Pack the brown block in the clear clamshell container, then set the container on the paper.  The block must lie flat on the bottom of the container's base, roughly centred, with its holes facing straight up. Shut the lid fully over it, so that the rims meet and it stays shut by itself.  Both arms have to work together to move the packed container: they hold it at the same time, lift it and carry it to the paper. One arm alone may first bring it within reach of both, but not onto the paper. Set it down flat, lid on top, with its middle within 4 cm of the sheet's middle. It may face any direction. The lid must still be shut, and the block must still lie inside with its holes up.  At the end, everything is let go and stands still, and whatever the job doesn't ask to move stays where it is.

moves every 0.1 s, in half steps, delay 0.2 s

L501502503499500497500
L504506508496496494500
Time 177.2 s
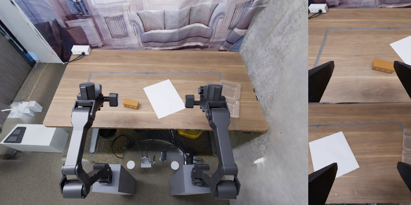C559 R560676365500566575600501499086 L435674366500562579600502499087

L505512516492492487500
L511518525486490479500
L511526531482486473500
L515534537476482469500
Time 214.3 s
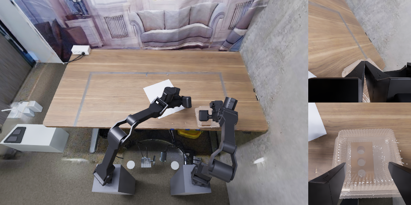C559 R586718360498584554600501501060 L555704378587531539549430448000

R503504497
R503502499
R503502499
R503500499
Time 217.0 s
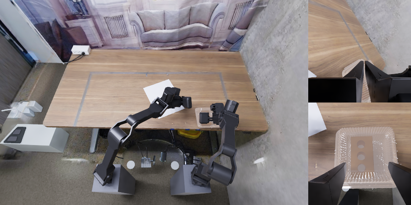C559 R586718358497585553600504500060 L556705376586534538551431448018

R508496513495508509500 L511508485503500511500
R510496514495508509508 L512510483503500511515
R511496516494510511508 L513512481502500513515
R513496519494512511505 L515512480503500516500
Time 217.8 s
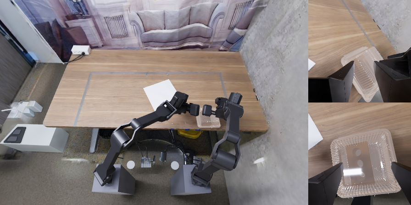C559 R590718364491589544597517485069 L561710368578548539562444445028

R511496518492514512500 L516512478503502516505
R513494519494512511500 L516514476503502516500
R513494519492512510507 L513514479503502516513
R515496520492514512507 L513514479505502516513
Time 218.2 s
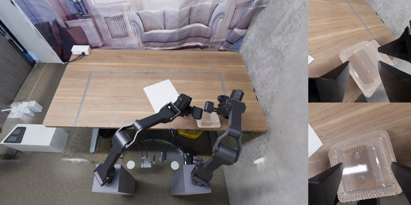C559 R592719366488591541595523477069 L563712365575554539565450443040

R515496520492514512505 L515514480505504516500
R511496516492512510500 L512512483504504514500
R511496518492512510500 L512510483504502514512
R513496519492512510500 L512512483506502515512
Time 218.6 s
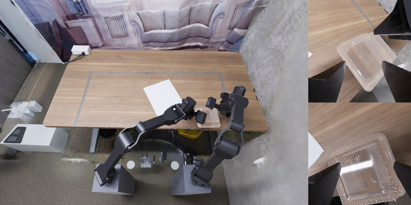C559 R594719370484592536590529468076 L566714360569561539569460440053

R513496519492512510500 L513512479506504515505
R513496517492512510500 L512508483504504514500
R509496511496508505500 L508506490501502509500
R507494511496506505507 L504506493504502508511
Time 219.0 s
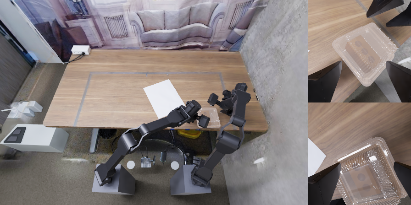C559 R596719373480593531585533459076 L568717356564566539571468437064

R506496513494508504507 L508506490505502510511
R510496514494510506505 L508508488504502512505
R511496512496508507500 L509506486503502509500
R509496511496506505500 L508506490502502507500
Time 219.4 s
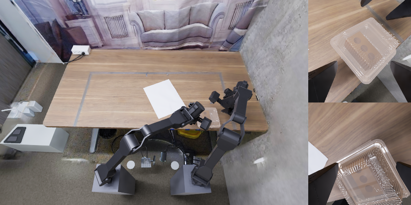C559 R598719375477593528580534451083 L570718354560570540572476435075

R509496511497506503500 L505506491502502507500
R506496508497506503500 L504506493503502505500
R508494509499506504500 L504504495503502505511
R508494509499506502500 L504506495502502507511
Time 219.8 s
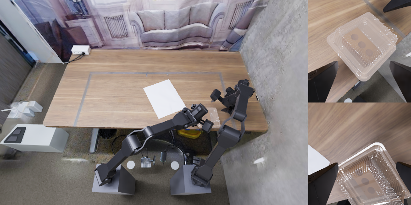C559 R599719377474593526577536448083 L571719352557572540572479434075

R506494508497506501500 L504502493502502507500
R506496508497506503500 L504502493503502505500
R506496508497504503500 L504502493503502505500
R508498509499504504500 L504506493503502505500
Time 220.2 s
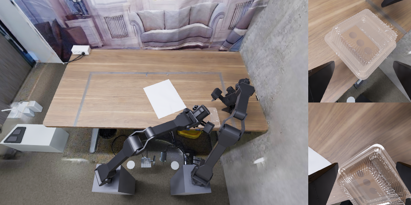C559 R600719378473593524574536444083 L572720351555573540572483432085

R508494509499506502500 L504506495503502505500
R506496508497506501500 L504504495503502505500
R506496508497506503500 L504504493502502507500
R506496506497506503500 L504504493503502505500
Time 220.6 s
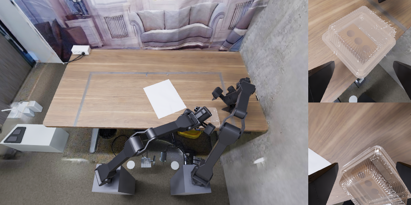C559 R601719379471593523571537440083 L572721349553574541571487431085

R506496506 L504504495503502505500
R504496506 L503504497
R503496503
R501496503
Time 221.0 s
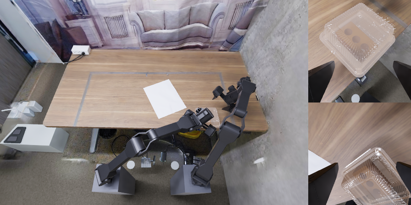C559 R601720380470593521569537438083 L573722348551576541570490430085

R502496501
R504494501
R502496501
hold
hold
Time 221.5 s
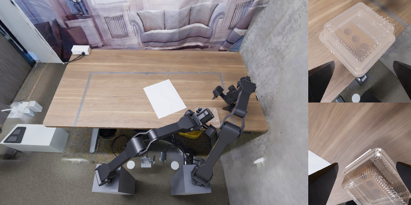C559 R601719380470593522569537438083 L573722348551576541570491430085

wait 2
R500512500497500503491 L500512500499500502488
R502524501494500504491 L500524500497500501488
R503530499494500504500 L499530502
R503530499495500503500 L499530502497500503500
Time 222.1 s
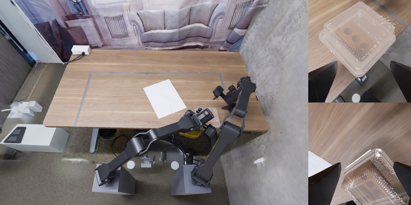C559 R602721380469593520569536437071 L573724348550576541571491430070

R501528498495500503500 L500526500
R501528498495500503487 L503524499497500501488
R501528498494500504487 L503526499497498501488
R503526499 L501524498
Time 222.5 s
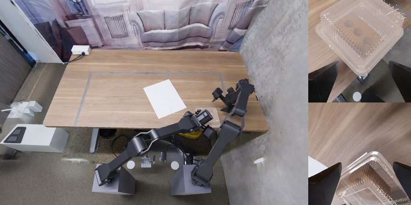C559 R602727380467593517568536436064 L573729349549578540571491430063

R503522499497500503506 L500522500499500502500
R503518499 L500516500
R500516500497500503500 L502514501499500502500
R500516500 L502514501
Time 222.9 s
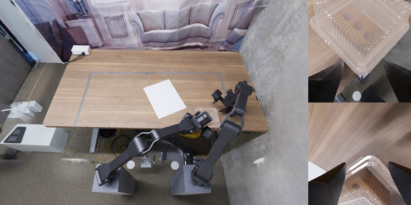C559 R602731380466593515567535435060 L573734348548579539571491430059

R500510500 L500508500
R499510497500500500493 L500508500497500501495
R498510499500500500493 L502510501497500501495
R498512499 L504510501
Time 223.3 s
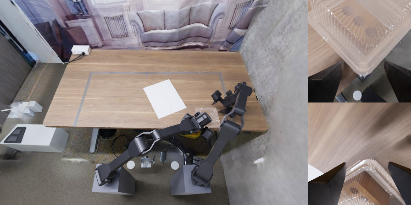C559 R602734380465593514567535434056 L573736348547579539571492430056

R498510499500500500505 L501510503
R499510497 L501510503
R499510497 L502508501
R499510497 L503510499
